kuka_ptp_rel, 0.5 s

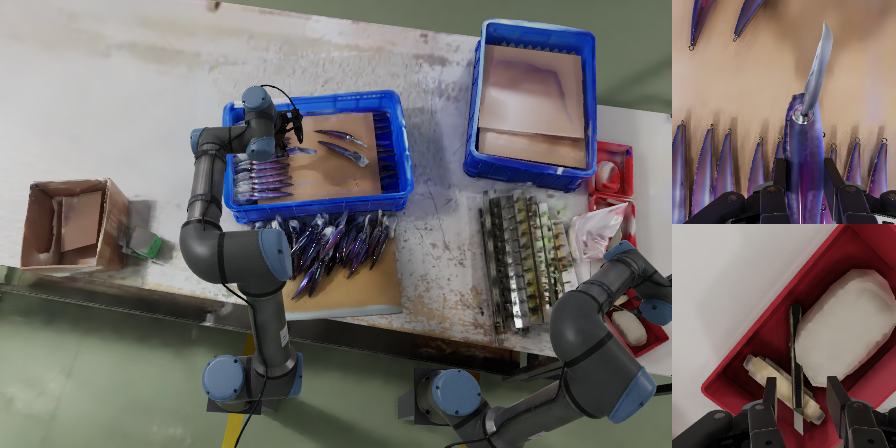R joints -141 -118 -93 -60 90 56, 293 -883 92, 0 1 -100, -95 31 0, 35. L joints -83 -121 -76 -70 80 83, 722 217 167, 6 -16 -98, -97 -22 -3, 27. Camera -122 2 1629, 38 2 -93, 6 -100 0

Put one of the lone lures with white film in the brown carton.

R: GRIP(35.1)
L: PTP_REL {A1 15.69, A2 0.99, A3 1.50, A4 -5.14, A5 4.89, A6 14.91}
L: GRIP(0.0)
